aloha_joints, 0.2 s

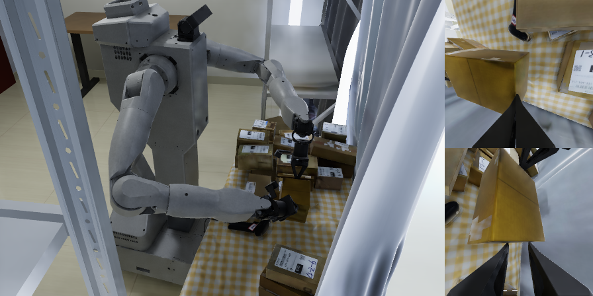R joints -22 -65 42 97 0 18 31, 585 -268 239, 45 71 -54, 72 6 69, 32. L joints 69 29 -87 -89 -21 -23 59, 578 -81 249, 2 -40 -92, -10 91 -40, 0. Torso joints -446. Base. Camera 620 -1333 1225, -23 79 -56, 96 28 0
[1.199, 0.499, -1.516, -1.555, -0.370, -0.399, 1.024, 0.00, -0.379, -1.133, 0.737, 1.693, -0.003, 0.308, 0.549, 0.36, -0.446, 0.000, 0.000, 0.000]

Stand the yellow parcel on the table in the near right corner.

[1.181, 0.472, -1.505, -1.567, -0.381, -0.383, 1.044, 0.00, -0.325, -1.206, 0.724, 1.738, -0.027, 0.308, 0.493, 0.36, -0.446, 0.000, 0.000, 0.000]
